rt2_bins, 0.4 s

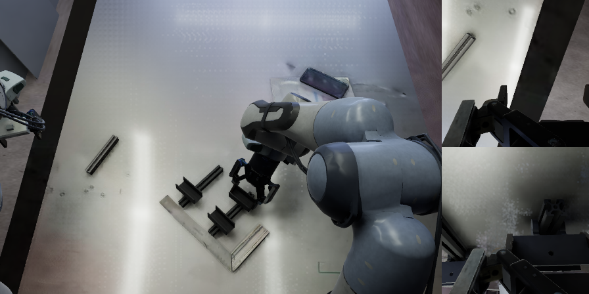R 422 -116 32, -50 39 -77, -62 -78 2, 76. L 496 500 173, 0 0 -100, -34 94 0, 88. Camera -59 -81 1105, 52 3 -85, 6 -100 0

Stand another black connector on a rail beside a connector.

0 128 128 128 128 128 129 148 128 128 128 128 128 128 0
